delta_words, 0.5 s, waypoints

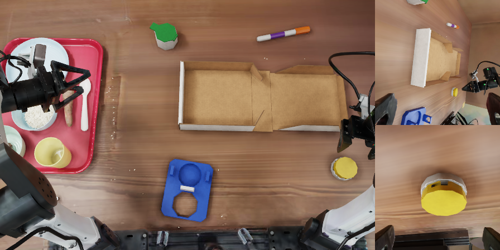R 418 821 178, -10 92 -38, 97 1 -24, 74. L -247 687 308, 79 45 41, 45 -89 10, 77. Camera 905, -1 96 29, 100 1 0

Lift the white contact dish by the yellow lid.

R right 2 down 6 near 4 tipnear 2 cw 1 open 1 L right 3 up 7 away 1 tipaway 2 tipright 2 open 1
